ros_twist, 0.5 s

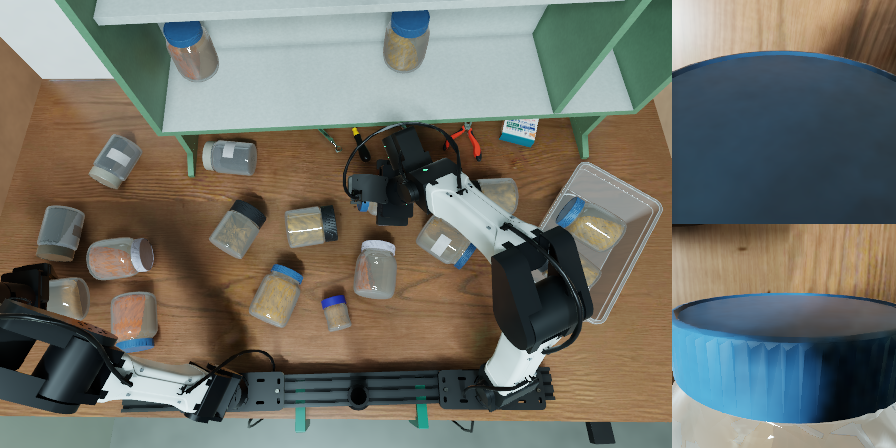R 391 -53 88, 30 28 -91, 95 -2 30, 86. L 165 588 119, 13 1 -99, 98 13 13, 83. Camera 22 34 916, 35 1 -94, -1 -100 -2

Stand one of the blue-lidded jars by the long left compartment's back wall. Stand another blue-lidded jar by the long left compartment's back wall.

right_twist: {linear: {x: 0.009, y: -0.041, z: 0.038}, angular: {x: 0.34, y: -0.21, z: -0.30}}
right_gripper: {position: 0.068}
left_twist: {linear: {x: 0.080, y: -0.103, z: 0.067}, angular: {x: 0.37, y: -0.23, z: -0.37}}
left_gripper: {position: 0.069}
